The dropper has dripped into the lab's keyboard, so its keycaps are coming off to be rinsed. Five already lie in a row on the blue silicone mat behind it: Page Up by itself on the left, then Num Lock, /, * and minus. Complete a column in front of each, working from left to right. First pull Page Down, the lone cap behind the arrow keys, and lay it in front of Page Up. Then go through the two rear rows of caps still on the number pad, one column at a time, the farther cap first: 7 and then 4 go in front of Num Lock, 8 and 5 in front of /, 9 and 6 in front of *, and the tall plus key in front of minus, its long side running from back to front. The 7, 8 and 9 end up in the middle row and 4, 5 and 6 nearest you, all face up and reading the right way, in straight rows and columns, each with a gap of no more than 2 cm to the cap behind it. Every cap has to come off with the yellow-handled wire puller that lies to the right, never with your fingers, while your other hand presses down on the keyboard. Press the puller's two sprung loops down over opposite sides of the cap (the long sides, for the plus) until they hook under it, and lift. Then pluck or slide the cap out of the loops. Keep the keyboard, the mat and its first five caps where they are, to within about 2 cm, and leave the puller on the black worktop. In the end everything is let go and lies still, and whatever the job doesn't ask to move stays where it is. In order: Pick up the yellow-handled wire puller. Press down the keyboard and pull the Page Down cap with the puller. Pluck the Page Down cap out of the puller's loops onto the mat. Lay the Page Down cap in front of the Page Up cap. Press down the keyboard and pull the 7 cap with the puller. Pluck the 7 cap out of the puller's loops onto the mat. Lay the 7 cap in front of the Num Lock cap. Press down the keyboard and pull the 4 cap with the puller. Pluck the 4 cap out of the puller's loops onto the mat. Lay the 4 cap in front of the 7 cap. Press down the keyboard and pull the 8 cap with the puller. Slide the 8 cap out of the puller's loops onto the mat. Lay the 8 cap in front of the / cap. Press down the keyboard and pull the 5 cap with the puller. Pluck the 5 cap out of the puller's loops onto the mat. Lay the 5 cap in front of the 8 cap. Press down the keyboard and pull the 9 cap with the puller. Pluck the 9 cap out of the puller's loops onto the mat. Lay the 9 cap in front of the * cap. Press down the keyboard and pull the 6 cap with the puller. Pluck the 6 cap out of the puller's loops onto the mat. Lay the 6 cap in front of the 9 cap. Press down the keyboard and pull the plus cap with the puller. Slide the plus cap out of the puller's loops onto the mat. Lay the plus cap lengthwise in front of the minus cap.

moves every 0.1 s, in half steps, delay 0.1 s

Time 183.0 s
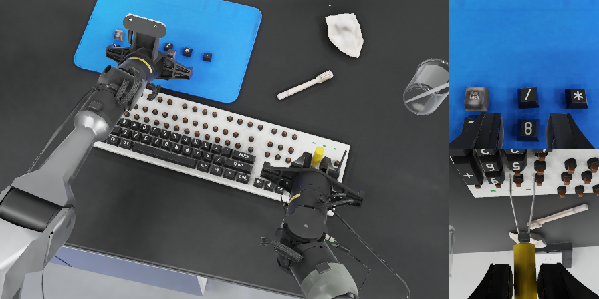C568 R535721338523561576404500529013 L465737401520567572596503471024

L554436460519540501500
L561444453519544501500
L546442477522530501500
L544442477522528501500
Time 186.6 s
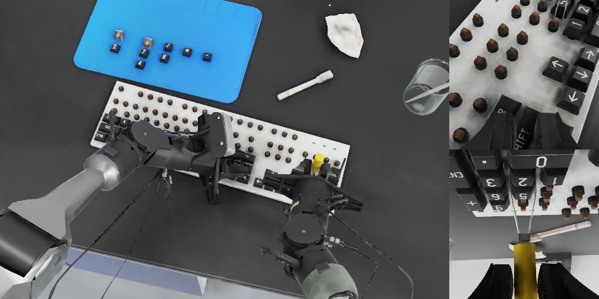C568 R536728338522561577404500527013 L506740343577564509512499401010

R509544487491506499490 L485572487491500513500
R510530490493504500490 L485572487491500513500
R509518491496504499490 L485572487491500513500
R509506494498504499490 L485572487491500513500
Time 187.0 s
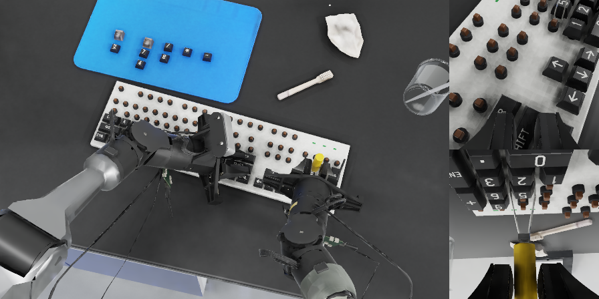C568 R536728338522560577404500528013 L506740343577564509512499401010

R508492499501504498490 L485572487491500513500
R508486499 L485572487491500513500
R509478501504504498490 L487572488491500513500
R508470503506504499490 L485572487491500513500
R508462506509504501490 L485572487491500513500
R507454507510504500490 L485572487491500513500
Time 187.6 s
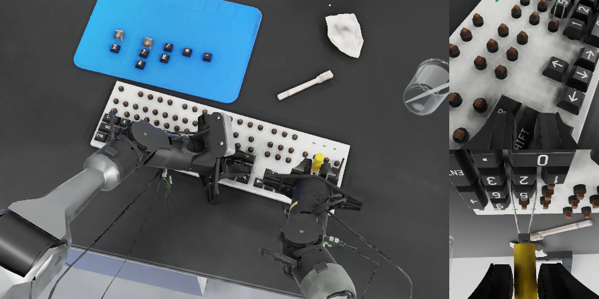C568 R536728338523560577404502527013 L506740343577564509512499401010

R507448507512506501490 L485572487491500513500
R509444509513506499490 L485572487491500513500
R509440509514506501490 L485572487491500513500
R503444510514500505490 L493544493494498508500
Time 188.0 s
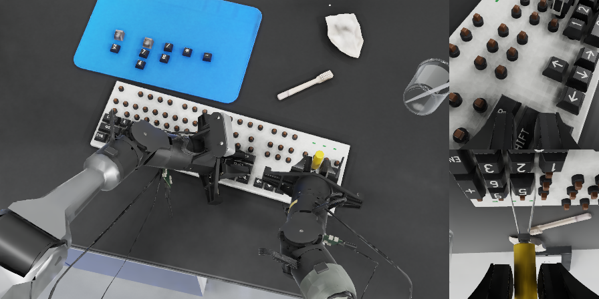C568 R536724339523558578404501528013 L506740343577564509512499401010

R495462504510496507490 L498516499496498502500
R488474503506492509490 L503488502498496499500
R486478502506490512490 L505462506500496497500
R490482500505492511490 L507458507
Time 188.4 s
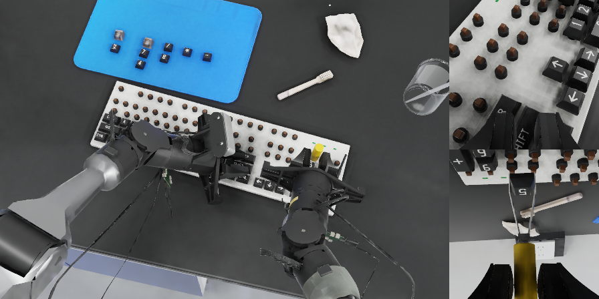C568 R534720340519555581403498524013 L506740343577564509512499401010

R490484500503492512490 L524452505505508489530
R487484501503490512490 L537454500507518483530
R491486499503492512490 L531468495505516486517
R491486499503492512490 L534482495503518485500
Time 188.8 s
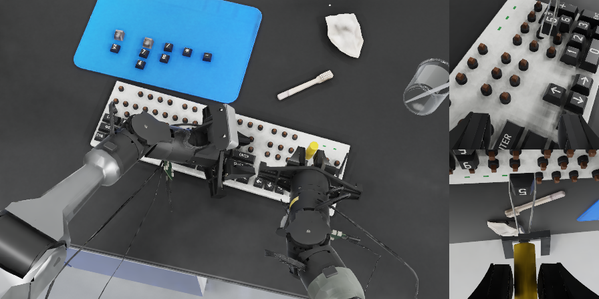C568 R532719340512555582402494519013 L509733344580560507508501400039

R493486500502494511490 L536492494503520485500
R493486500503494510490 L540492496505520484500
R494486498503496510490 L534490495503518485500
R495486496503496510490 L531488495502514487500
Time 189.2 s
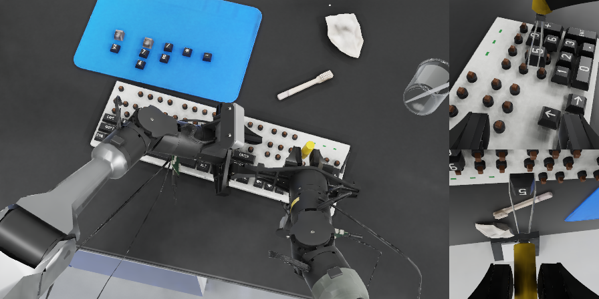C568 R530719341507555583401491514013 L513732343584554500498503400040

R497486498503498510490 L526486494501512488500
R498486499503498510490 L525486496501512488500
R498486499503498510490 L525486496501512488500
R498486499503498510490 L525486496501512488500
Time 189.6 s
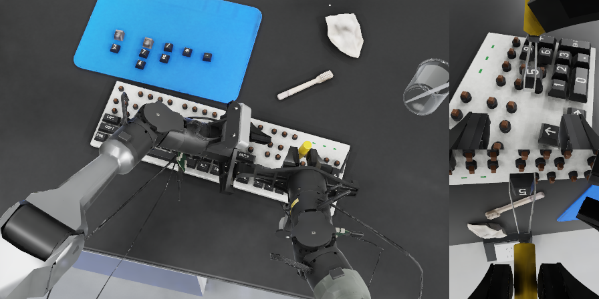C568 R529719341503555583401489511013 L517732343586551495491506401040

R500486497501500508490 L521488495500508490500
R501486498501500508490 L515488493499504492500
R504486498503502507490 L511486495497502493500
R504486498503502507490 L508486496497502493500
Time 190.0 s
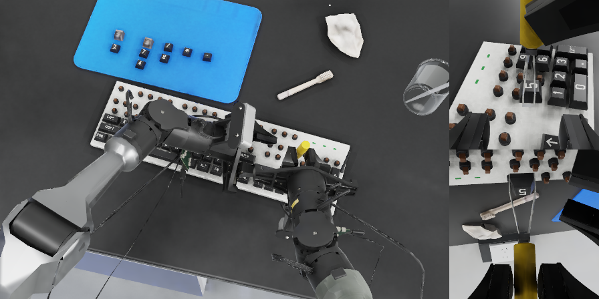C568 R528719341501555583401488509013 L519732343587549492487507401040

R504488498503504507490 L507488497497500493500
R504488498503504507490 L507488497496500495500
R504488498501504508490 L507488497496500495500
R504488498501504506490 L507490497496500495500
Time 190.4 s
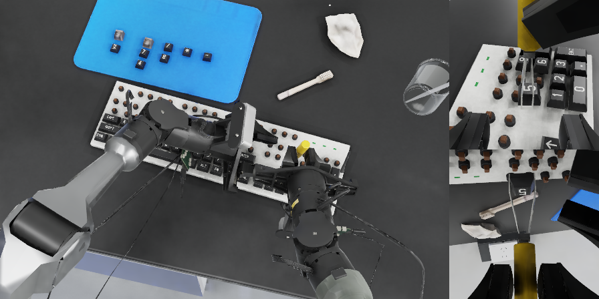C568 R528718341501555584401488509013 L519732343587548492487507401040

R505488496501504506490 L507490497
R504488498501504506490 L507490497
R504488498503504507490 L507488497
R504486498503504507490 L507488497
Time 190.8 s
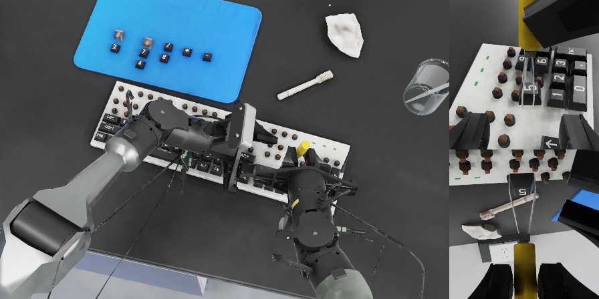C568 R528719341501555583401488509013 L519732343587548492487507401040

R504486498503504507490 L506490499
R504488498501504506490 L504490498
R504488498501504506490 L504490498
R504488498503504507490 L504490498
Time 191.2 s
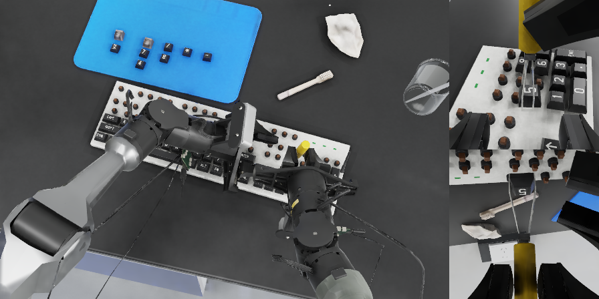C568 R528719341501555584401488509013 L519731343587548492487507401040

R504486498503504507490 L504492498
R504486498503504507490 L504490498
R504488498501504506490 L504492498
R504488498503504507490 L504492498
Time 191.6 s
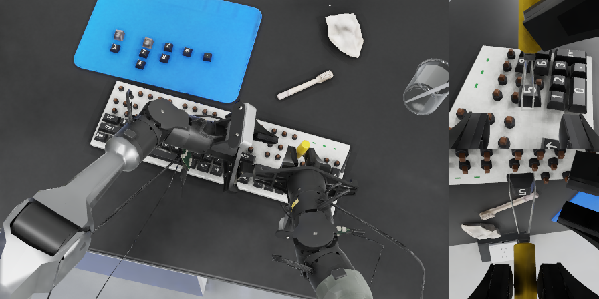C568 R528719341501555584401488509013 L519731343587548492487507401040

R504488498503504507490 L504492498
R504488498503504507490 L504490498
R504488498501504506490 L504492498
R505488496501504506490 L504492498
R505488496501504506490 L504492498
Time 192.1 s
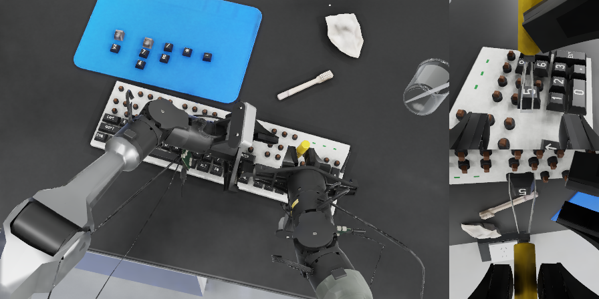C568 R528719341501555584401488509013 L519731343588547492487507401040

R504488498503504507490 L504494498
R504486498503504507490 L504494498
R504488498503504507490 L515504496
R504488498501504506490 L526514494498500496500
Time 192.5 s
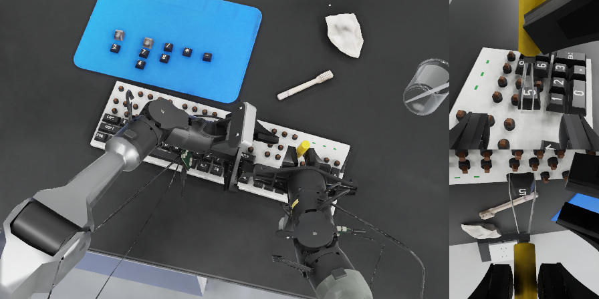C568 R528719341501555584401488509013 L520731343588547492487507401040

R504488498501504506490 L534516495
R504488498501504506490 L535516496
R504486498503504507490 L533508502
R504486498503504507490 L531500505
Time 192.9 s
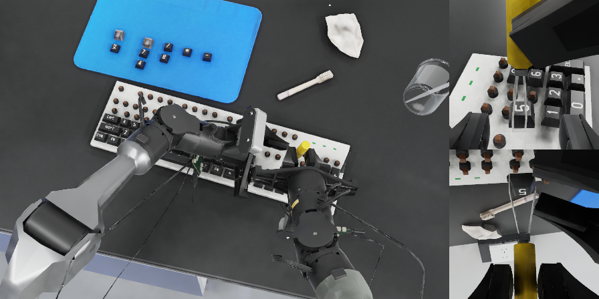C568 R528719341501555583401488509013 L525734341588546490486506401040

R504486498503504507490 L520498507
R504486498503504507490 L508496506
R504486498503504507490 L501498506500496500461
R504486498503504507490 L500498507502496501461
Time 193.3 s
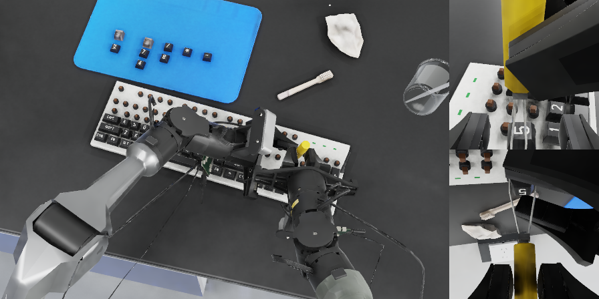C568 R528719341501555584401488509013 L528734341589545490486506401032

R504488498501504506490 L500498507502496501476
R504486498501504506490 L498498506500496500485
R504486498503504507490 L498498506500496500485
R504486498503504507490 L498498506502496501485
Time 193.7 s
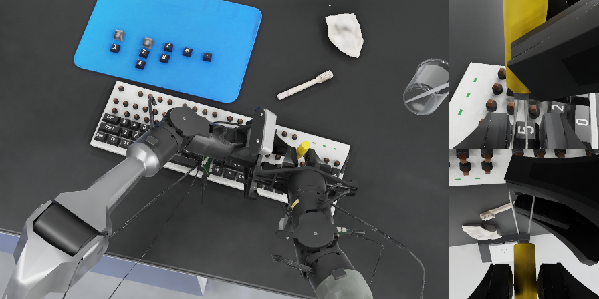C568 R528719341501555583401488509013 L528734341589545490486506401016

R505462496503502510490 L498500506
R505440494503502510490 L497502508
R505412494506500512490 L497504508
R501390496509498514490 L493510513
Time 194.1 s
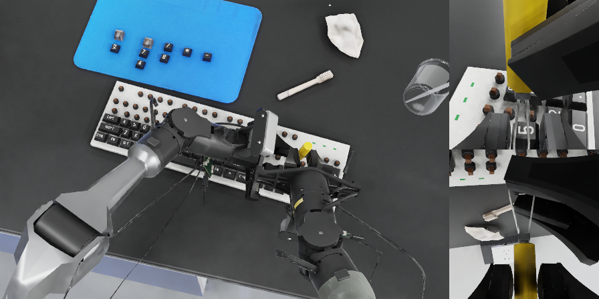C568 R529718339501557582401488510013 L529733340589544489485506401016

R500374500513498517490 L491516513
R497364500517498517490 L487526515501496506490
R496406499514498515490 L465514514
R494452501509498511490 L445500515
